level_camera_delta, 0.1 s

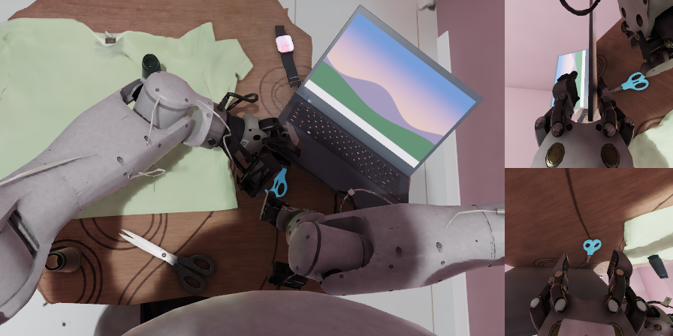R 202 752 73, -1 94 34, -97 -9 21, 75. L 193 658 166, 94 31 -15, -34 79 -51, 33. Camera 831, 18 96 20, 98 -18 0

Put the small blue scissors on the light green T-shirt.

R499504507505495495499 L500500500500500500499
